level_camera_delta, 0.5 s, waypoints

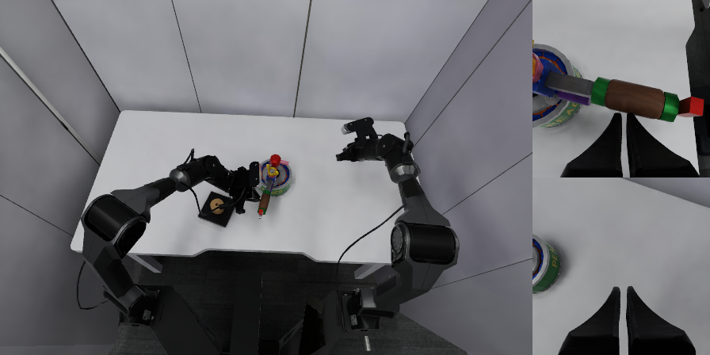R 271 737 518, -21 82 53, 93 0 36, 2. L -15 804 385, 57 82 1, 1 0 -100, 1. Camera 936, 2 87 49, 100 -2 0

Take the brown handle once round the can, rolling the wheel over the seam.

R500500500 L574499488499498499499
